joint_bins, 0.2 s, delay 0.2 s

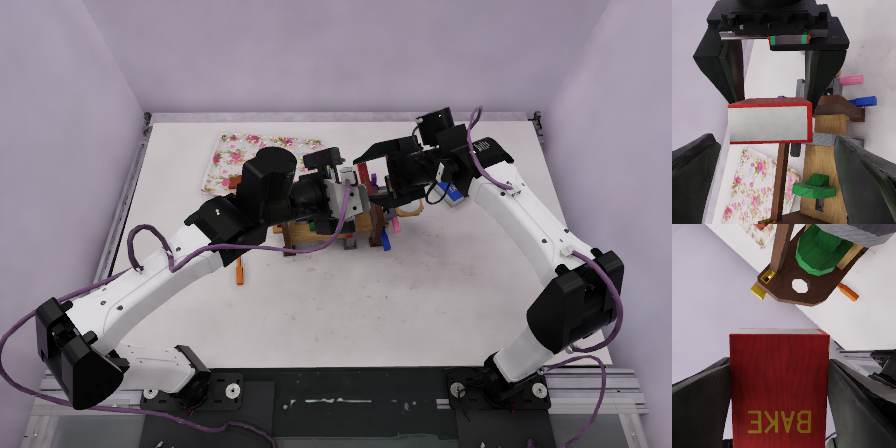R joints 26 92 88 -46 -21 97, 341 -39 264, 40 58 -71, -76 -23 -61, 62. L joints -45 74 71 -16 14 45, 282 1 316, 48 -82 -31, -76 -21 -62, 86. Camera -189 24 952, 53 -1 -85, 0 -100 0

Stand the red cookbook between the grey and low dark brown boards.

128 128 128 128 128 128 62 127 128 128 128 128 128 254
